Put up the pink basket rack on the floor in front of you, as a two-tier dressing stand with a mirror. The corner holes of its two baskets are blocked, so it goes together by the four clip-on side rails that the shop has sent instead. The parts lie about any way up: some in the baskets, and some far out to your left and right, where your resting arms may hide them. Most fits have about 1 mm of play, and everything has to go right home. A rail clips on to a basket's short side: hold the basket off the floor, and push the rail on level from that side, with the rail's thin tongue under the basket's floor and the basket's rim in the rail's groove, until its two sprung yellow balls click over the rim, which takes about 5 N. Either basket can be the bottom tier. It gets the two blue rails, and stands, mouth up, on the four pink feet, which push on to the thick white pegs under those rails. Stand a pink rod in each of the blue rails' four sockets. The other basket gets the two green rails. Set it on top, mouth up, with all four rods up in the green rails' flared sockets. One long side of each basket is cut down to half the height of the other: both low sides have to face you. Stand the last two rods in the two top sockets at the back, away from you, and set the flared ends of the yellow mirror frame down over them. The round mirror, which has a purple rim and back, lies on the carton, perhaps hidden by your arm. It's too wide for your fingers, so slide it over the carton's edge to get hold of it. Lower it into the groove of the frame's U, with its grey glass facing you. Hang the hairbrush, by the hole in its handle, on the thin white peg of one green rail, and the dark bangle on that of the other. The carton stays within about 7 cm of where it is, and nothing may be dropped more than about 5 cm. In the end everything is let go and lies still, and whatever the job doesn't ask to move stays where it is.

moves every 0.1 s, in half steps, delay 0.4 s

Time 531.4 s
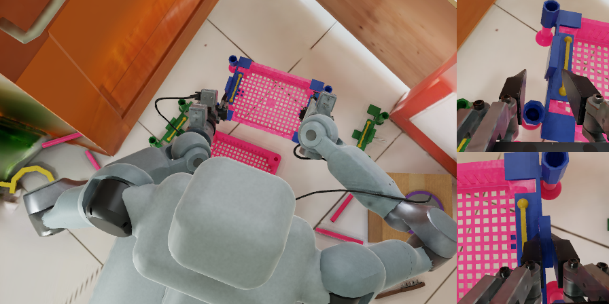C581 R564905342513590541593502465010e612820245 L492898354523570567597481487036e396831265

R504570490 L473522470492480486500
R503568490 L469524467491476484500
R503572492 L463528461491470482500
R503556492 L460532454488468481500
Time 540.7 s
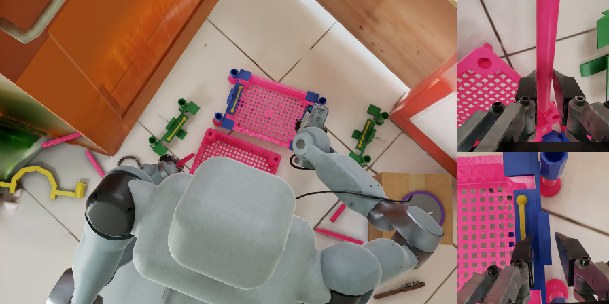C581 R565934339515591539594500465023e605827246 L466934311518593533451480585015e414823217

R493452499 L520492518510522504490
R493464483497490499500 L518492517509522505490
R500464457490482496500 L519490527513530510490
R505476442487472495514 L526486533516536513490e485512536
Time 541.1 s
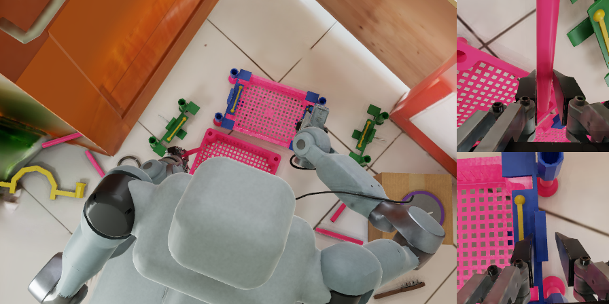C581 R566929338516591539593499464023e607825246 L470931318520590539476466591015e405824225

R500496437485468495514 L527488528514536514490e491512532
R504510429482466492510 L526488526512534513490
R505508433482466492500e531458507 L524488531514536514490
R505506433484466493500e534452514 L525488531515536516490
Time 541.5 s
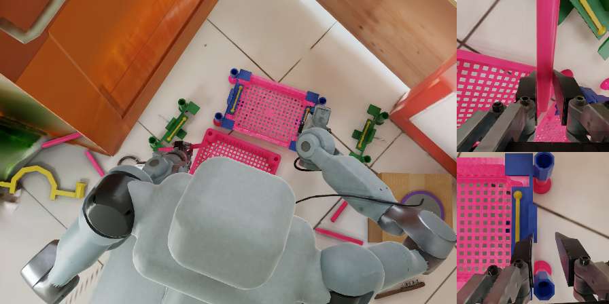C581 R566922332513592536597496475027e612821243 L474929323522588543496457590015e401825232

R509506432484466492500 L525488529515534516490e489510543
R507510428482466492500 L527488528515534516490e493510542
R504510431482466492500e521460520 L524488527513534516490
R509508432482466492500e520456528 L523488530514532518490
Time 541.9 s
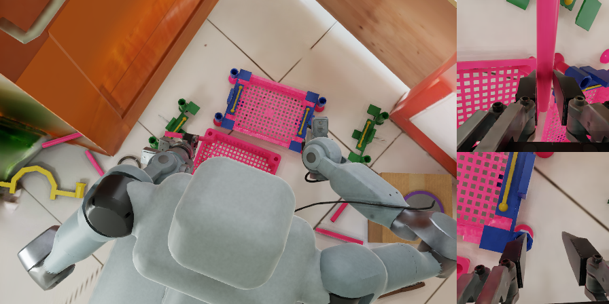C581 R568924319511595528599488500036e618814243 L478926329524586545523450583015e398827240

R509506432482466492500 L524488531515532520490
R510508429484468492500 L527490528515532520490
R507510428482466492500 L523488530515532520490
R509508427482464492500e505444571 L522488528515532520490
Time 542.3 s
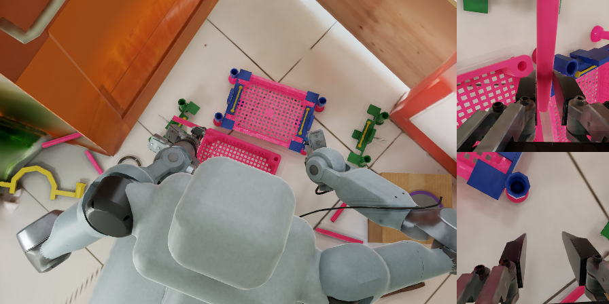C581 R570926306511598518595484526036e622806246 L483924335525584549548446569015e396829250

R512506433484466492500 L523488530515530522490
R512508428482466492500 L523490530516528524490e513514538
R509510427482466492500e482464572 L523488530516528524490
R512508428481466490500e473468578 L522490528514528524490
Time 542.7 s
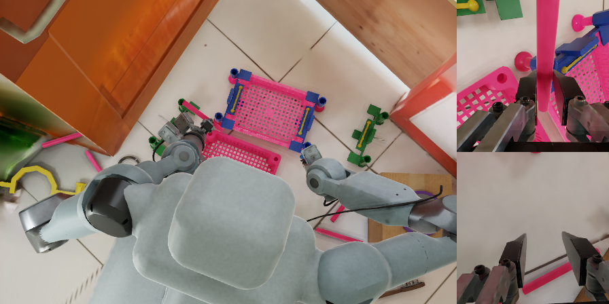C581 R572927292514599510585483549036e624797255 L487921342524582552570448549015e396831260

R513508426481466490500 L523488530516528524490
R513508426481466490500 L521488530517526526490
R513508426482466492500e457488569 L520490528517526526490
R512506428482466492500e450492572 L523490530517524526490
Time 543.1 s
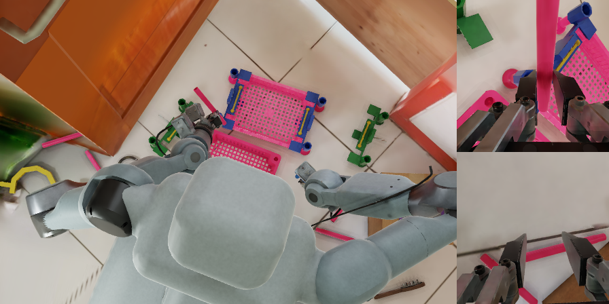C581 R575929279518598502570486570036e621790268 L492918348521579557586457528015e398833268

R515506431482468492500 L519492527517522526490
R509504453487480495500 L515494516510514515490
R508504460490484496500e457504543 L510496513508510514490
R505504459490484496500e446504552 L509496516510510515490
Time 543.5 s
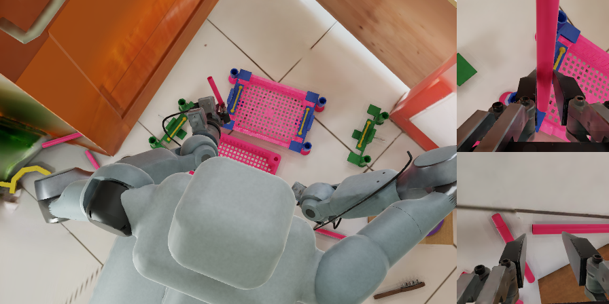C581 R577931266524597496550491586036e614788280 L496915354518575563596472506015e401835276

R511502463491484495500 L510494515510510513490
R511502468493488494500 L506498510506510510490
R504502472494490496500e456504535 L504498509505506507490
R500500483496496500500e448496543 L504498509506506509490e508506499
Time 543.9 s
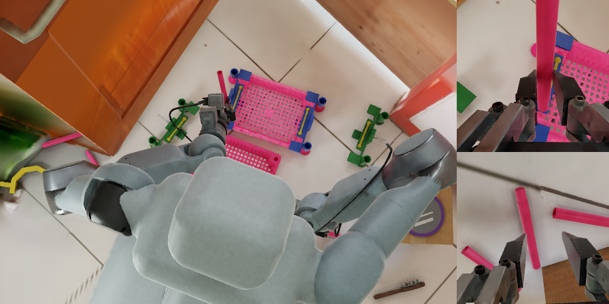C581 R578932258528596492537497593036e605789289 L499914358516572568598483495015e404837280

R505498496 L505498511507508512490e511506500
R509498494 L506496510507508512490
R503500492e478496515 L505496513509508511490
R501500493e475496519 L507496512508508510490
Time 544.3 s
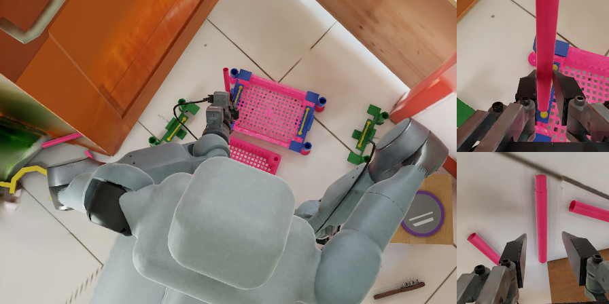C581 R578932254530595491531499595036e598790295 L501913360515570570599489489015e406838282

R505498496 L503500507505504507490
R507498495
R503498497
R502500495
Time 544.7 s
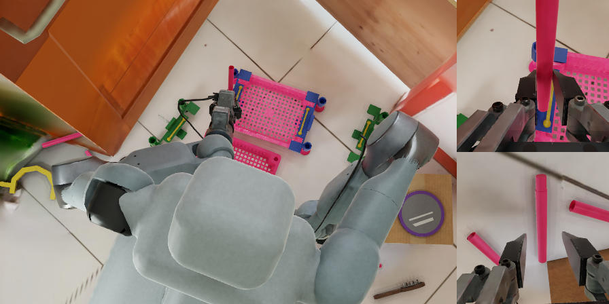C581 R578932254531595491531499595036e594789298 L502912362515567573598497483015e408838283

R502500495
R501500493
R501500493
R502500495
R502498495
R502500495
R502500495
R501500493
R501500493
R502498495
R502498495 L502502521504500500490
R502500495 L507506543509500501490
R501500493 L509510555511500500490
R501500493 L507512555510500498490
R502500495 L507512553510500498490
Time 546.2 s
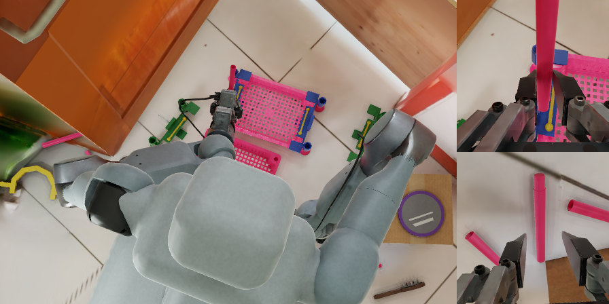C581 R579932255531595491531499595036e593789299 L503912364514566574598499482015e410839284

R502500495 L505510554513500499490
R501500493 L507510555513500499490
R501500493 L507514553510500498490
R502498495 L504512535
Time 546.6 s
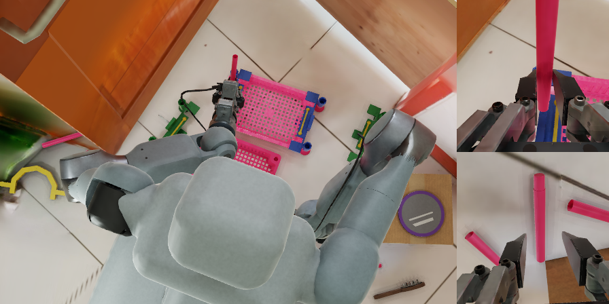C581 R579932255531595491531499595036e593789299 L504914375515560579598500482015e413840288

R502498495 L499512518e513506495
R501500493 L502512506e511508491
R501500493 L500516500
R502500495 L497516499
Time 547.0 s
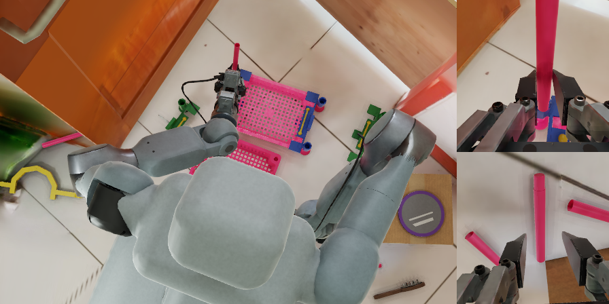C581 R579932255531595491531499595036e593789299 L506916384515554583598500482015e417841290

R502500495 L498514501
R501500493 L500510504
R501500493 L500510506
R502500495 L500512504502500499490
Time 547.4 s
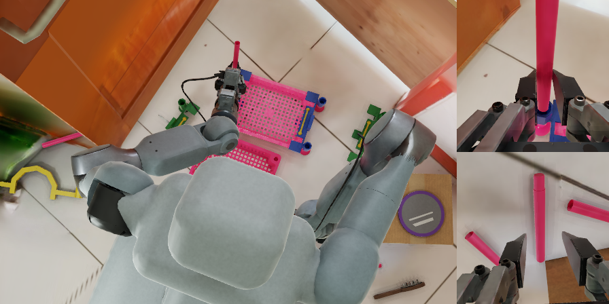C581 R579932255531595491531499595036e593789299 L506918385515553583598500482015e419842290

R501500493 L500514500
R501500493 L497516493511500500490
R502500495 L495516487519500499490
R502500495 L494522481523500497490
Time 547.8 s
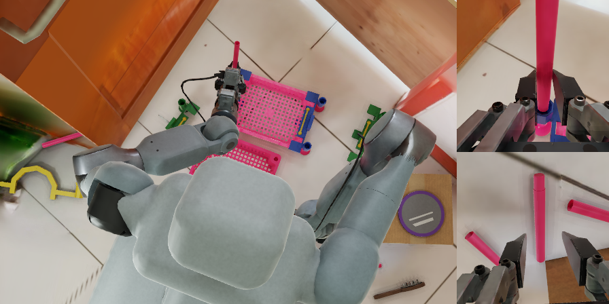C581 R579932255531595491531499595036e593789299 L506919387516552584598500482015e420843290

R501500493 L494522479524500497490
R501500493 L492526480523500497490
R502500495 L491528482521500498490
R501500493 L493526488513500499490
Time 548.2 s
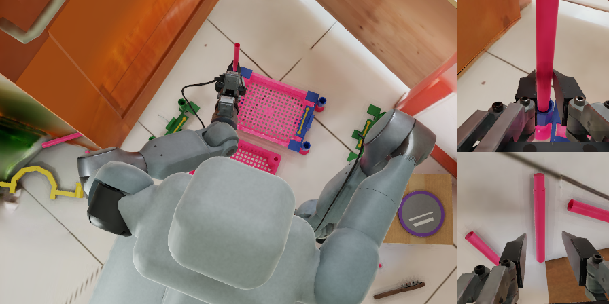C581 R579932255531595491531499595036e593789299 L507919386517537591598500482015e424845287

R501500493 L493526492504500500490
R502500495 L497512499
R501500493 L499510498
R501500493 L500514496e512506487
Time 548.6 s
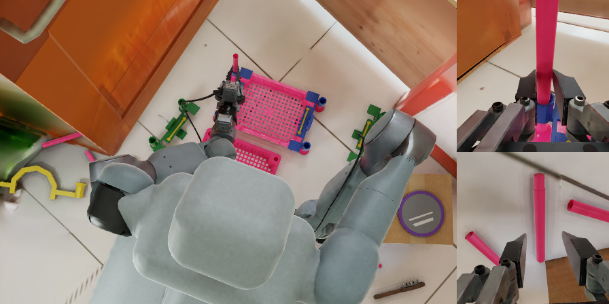C581 R579932255531595491531499595036e593789299 L506923383517526595598500482015e429847285

R502500495 L500516494e512506487
R502500495 L494514491
R501500493 L494514491
R501500493 L494514491
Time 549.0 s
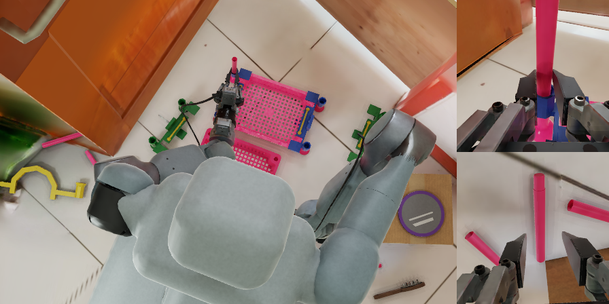C581 R579932255531595491531499595036e593789299 L506924383518524595598500481015e431847284

R501500493 L494514491
R501500493 L494514491
R501500493 L494514491
R502498495 L494514491
L494514491
L494514491
L494514491
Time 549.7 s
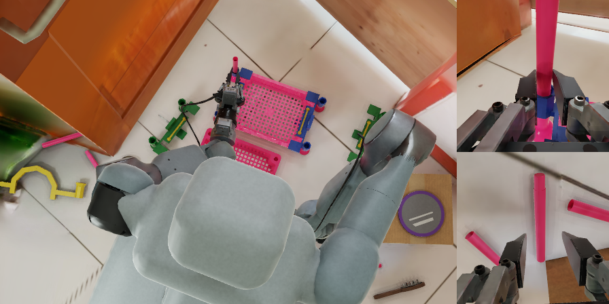C581 R579932254531595491531499595036e593789299 L506924383518523596598500482015e432848283

L494514491
L494514491
L494514491
L494514491
L496508495
L497502499500500500490
L497502499500500500514
L497504497500500500514
L498504496498500501512
hold
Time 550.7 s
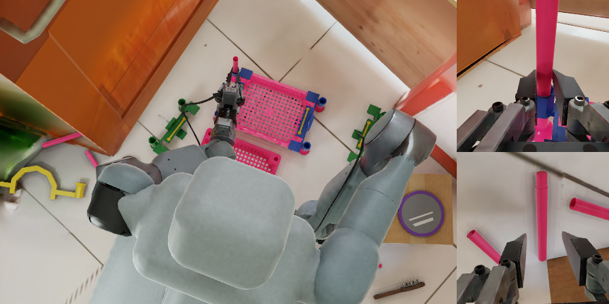C581 R579932254531595490531499595036e593789299 L506924384518523596598500482015e432848283

hold
hold
L497502499
R506524498
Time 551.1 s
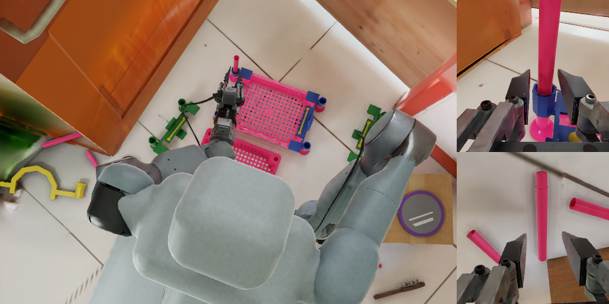C581 R579932254531595490531500595036e593789299 L506925383518524595598500481028e432848283

R512544497499502498500
R514548497
R509534501
R506528500
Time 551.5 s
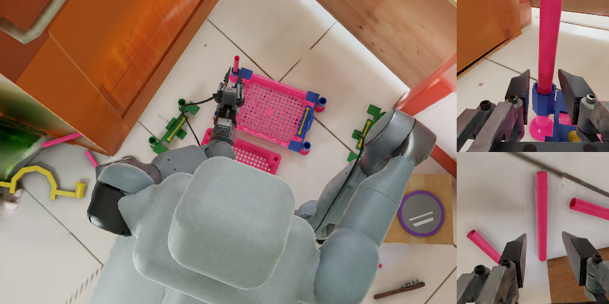C581 R579933254531595490531500595036e593790299 L506925383518524595598500482028e432848283

R506526500
R506524500
R504520500
R504518500
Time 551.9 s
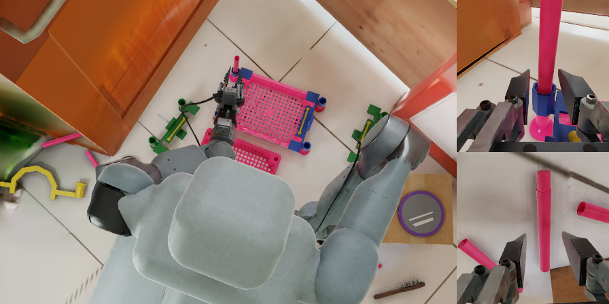C581 R582940253532594489532500595036e592795297 L506925383518524595598500482028e432848283

R503514501
R502514499
R502516499
R502512499 Le503502490
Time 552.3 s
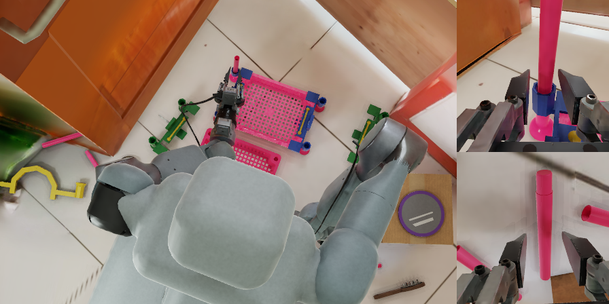C581 R583944253532594489532500595036e591798297 L506925383518524595598500482028e432848283

R501506502500500500464 Le503502490
R498504501500500500464
R498502501500500500475
R498502501500500500486
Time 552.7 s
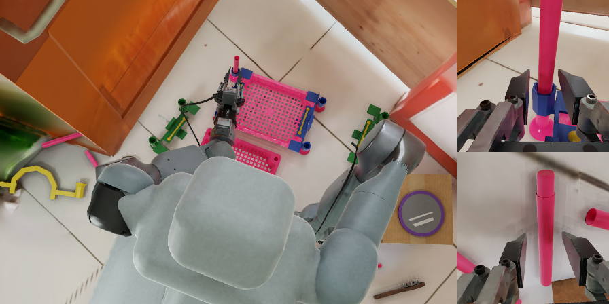C581 R584946252532594489532500595036e591799296 L506925383518524595598500481028e432848283

R498502501500500500486
R498502501500500500486
hold
hold
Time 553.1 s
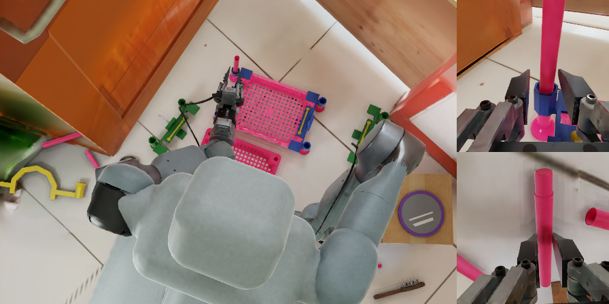C581 R584946252532594489533500595015e591799296 L506925383518524595598500482028e431848281

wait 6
L494492470
L489486442
L478480420496502502500
L473472418493506503500
L456454423483514505510
L443440424475520508510e355430473
L438430426478524509507e353410484
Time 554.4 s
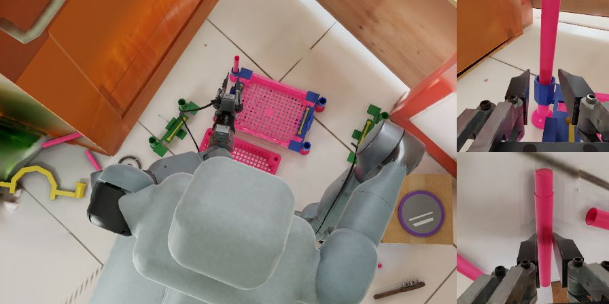C581 R584946252532594489533500595015e591799296 L504922374518525595598501481028e424845278

L438432422478526509500
L431446420480530510500
L430452418485534510500
L430476412488538513500
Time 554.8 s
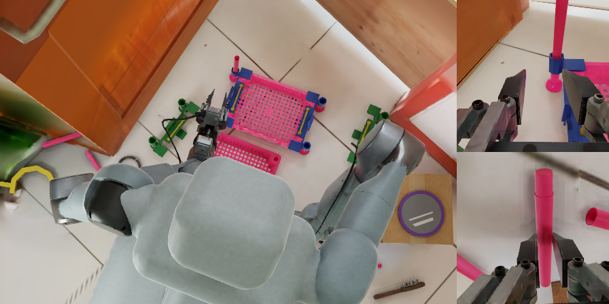C581 R584946252532594489533500595015e591799296 L492914359527540588595505469037e400833274

L430492408489542515500
L435524403495544519500
L440544406502544521500e477446512
L441570407505544524500
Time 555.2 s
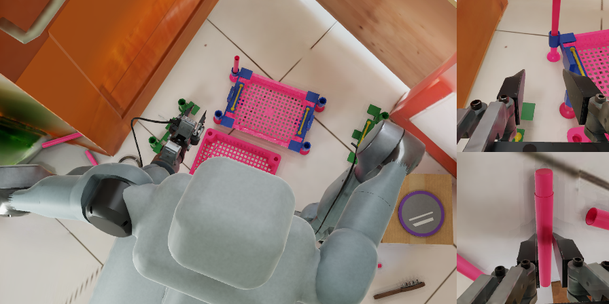C581 R584946252532594489533500595015e591799296 L477905343542552574584509446037e378810279

L438580417508544525500
R498468505503502501490 L444574436512538523500
R497434508 L449564449511532521500
R498422548513514512490 L448560456513534523500
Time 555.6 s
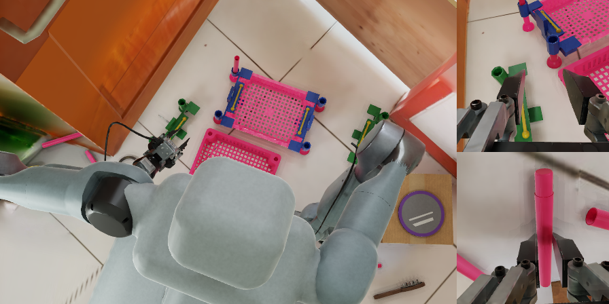C581 R584946252532594489533500595015e591798296 L466912325556559558560520422037e371796283

R498430585524526523490 L442562459515538526500
R508442611529532525490 L433556462515538531500
R505452613530532527490 L430546466514540533500
R506454616532532526490e575424439 L428534471511538537500
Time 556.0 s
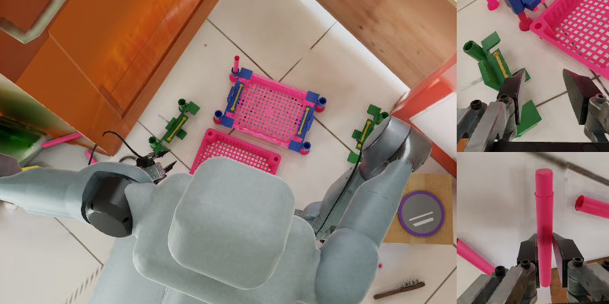C581 R583937256528596491537497593015e597790296 L457925313561563548532535412037e371797283

R507454614532532526490e571438430 L430524477509536537500
R505454614532534526490 L439512477509534537500
R507456618532534526490 L442504478508532540500
R508456622532532526490 L445498477507530543500
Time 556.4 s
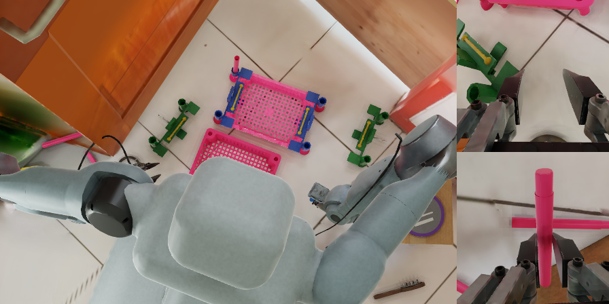C581 R585928278510599508559487580015e611772288 L444935305557574537496547412037e371795285

R510454619532534526490 L449492480507528543500
R510454619532534526490e536500434 L456488481506526541500
R511456617532532526490e531512438 L455488486505524543500
R511456617532534526490 L455486490503522544500
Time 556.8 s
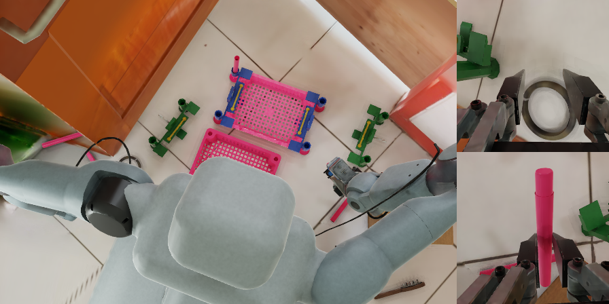C581 R585920300495595530579486560015e622765275 L430937300540587530461545420037e369788289

R509458613530534527490 L458482491501522545500
R506458610529532525490 L457482496501520545500
R510462604529530523490 L463482500499516541500
R505478561516516513490e505526485 L474488500498512533500
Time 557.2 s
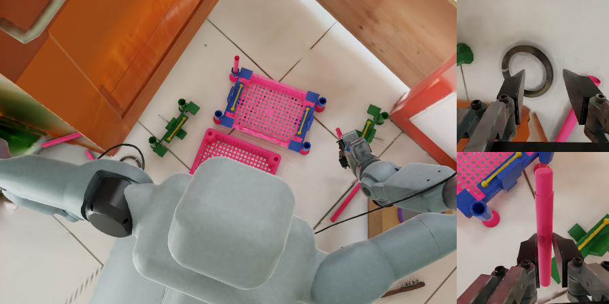C581 R586911324488584553593491536015e627766265 L418936297514595528434530431037e369784292

R505494517505504502490e504512488 L481490501500508526500
L484492498500504517500
L488494498500502511500
L494498500
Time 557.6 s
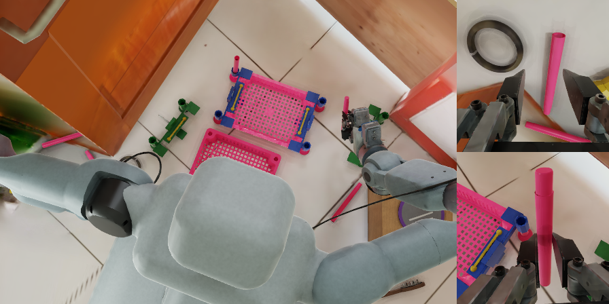C581 R587904343488571569599501517015e629770261 L409933297488595528419507442037e369785292

hold
hold
hold
hold
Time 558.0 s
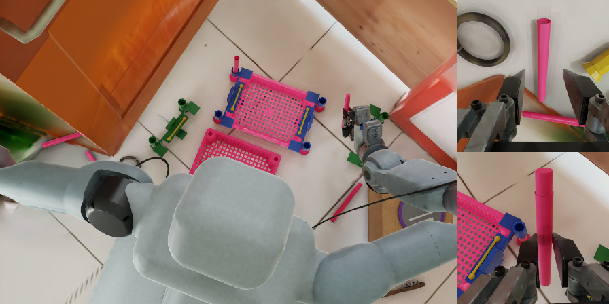C581 R587904343488571569599501517015e629772260 L406932297479594529418499443037e369788287

R485502517503500501490
R471504535507500501490
R464506545509500501490
R470508543507500501490
R470506543507500501490
R470506543509500501490
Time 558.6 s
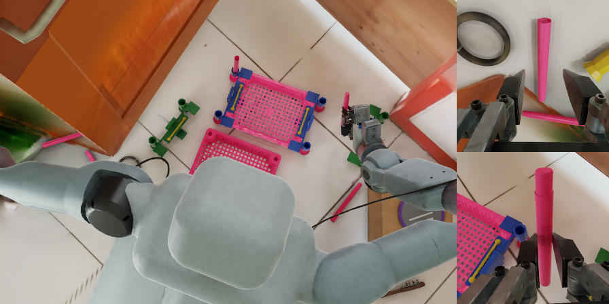C581 R584904347487569571599501517015e628773262 L406932297479594529418499443037e369788287

R468506543509500501490
R470508543509500501490
R484508530
R496512512
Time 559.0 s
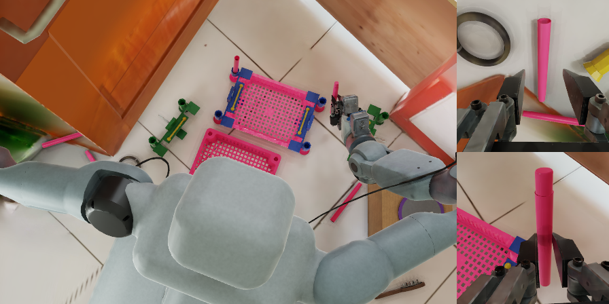C581 R578905355486565575599501517015e624778268 L406932297479594529418499443037e369788287

R504514505
R499516503
R499516503
R499514503
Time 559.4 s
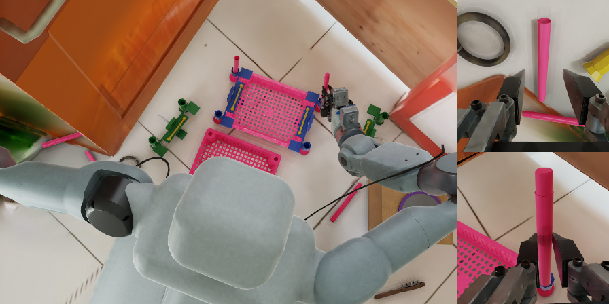C581 R574907361487562578599500517015e621783273 L406932297479594529418499443037e369788287

R498510505e498512496
R499510507e498512496
R500510504
R500512500503500501490
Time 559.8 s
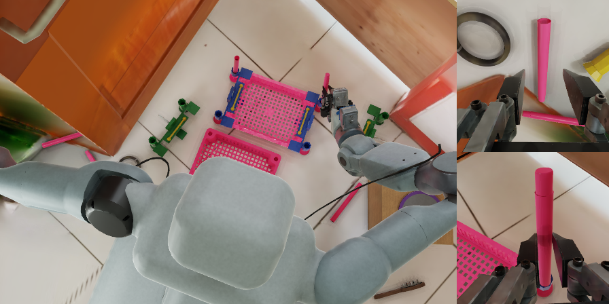C581 R574909362486562578599500517015e620785273 L406932297479594529418499443037e369788287

R501510493512500502490
R501512482519500503490
R505514474523500504490
R507516469526500505490e500566448
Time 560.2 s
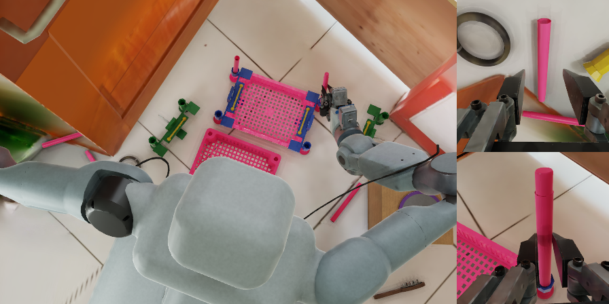C581 R574910363486560579599500517015e620788272 L406932297479594529418499443037e369788287

R507522469523500504490e497572439
R509524475519502503490
R507518486512502502490
R506516493e495532465
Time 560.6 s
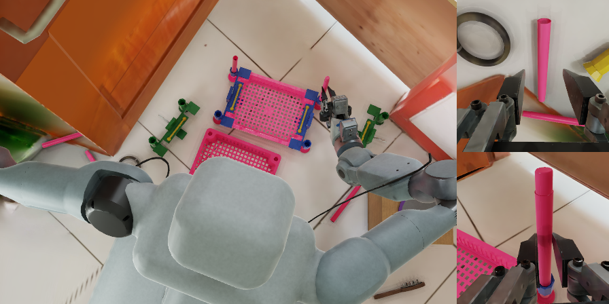C581 R573911360484544588598500518015e619796268 L406932297479594529418499443037e369788287

R503514497504500500490e497534460
R507510497
R505512496
R502512499e497520471
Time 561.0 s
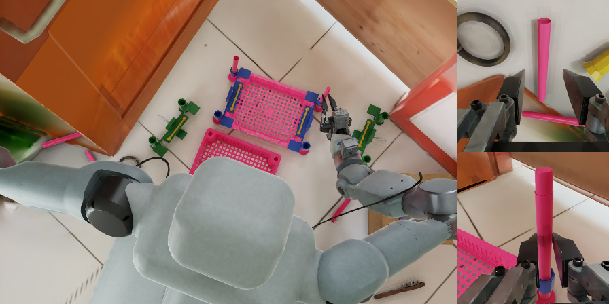C581 R574914357483536592598500518015e618805261 L406932297479594529418499443037e369788287

R501514497e498524462
R506508498
R503508497
R503508497
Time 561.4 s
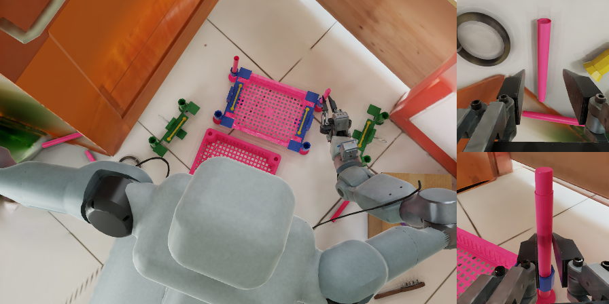C581 R574916356483534592598500518015e617809256 L406932297479594529418499443037e369788287

R503508497
R503508497
R503508497
R503508497
